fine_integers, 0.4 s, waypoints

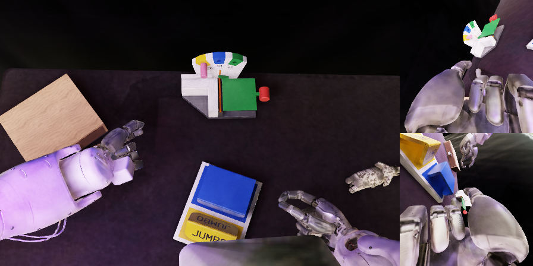R 327 -125 107, 27 96 -6, -42 18 89, 32, tips -57 -74 198, -51 -110 196, -28 -77 100, -9 -79 93, 10 -87 83. L 496 192 149, 62 -74 -24, -16 19 -97, 22, tips -48 80 195, -46 109 195, -23 75 103, -3 77 97, 16 85 87. Camera 172 64 1050, 33 -1 -95, -2 -100 0
32653,-12528,10685,-1939,19774,17350,3158,-5713,-7400,19752,-5076,-11045,19631,-2766,-7660,9965,-879,-7900,9313,951,-8690,8279,49626,19224,14923,-7507,20605,-16083,2187,-4778,8027,19509,-4648,10946,19488,-2262,7520,10256,-289,7711,9695,1562,8468,8727

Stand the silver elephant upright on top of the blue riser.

32961,-17835,14769,-9848,18453,15742,4632,-5956,-6808,19912,-5365,-11684,19823,-2761,-7654,9972,-880,-7901,9312,951,-8691,8279,49630,19210,14941,-7507,20589,-16094,2450,-4744,8101,19478,-4639,10921,19477,-2259,7515,10262,-289,7711,9694,1562,8469,8727
